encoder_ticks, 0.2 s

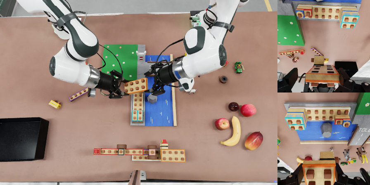R joints 13 22 22 -102 49 140 88, 559 -37 270, -1 71 -70, -100 -1 1, 63. L joints -41 16 11 -103 -56 129 -89, 549 57 311, -2 -70 -71, 100 0 -3, 84. Camera 855 34 1047, -33 -1 -94, 0 100 -2
2192,2300,2298,886,2606,3636,3046,63,1577,2227,2171,877,1407,3515,1040,84

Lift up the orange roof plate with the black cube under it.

2192,2300,2298,886,2606,3636,3046,23,1577,2244,2169,893,1389,3528,1054,83
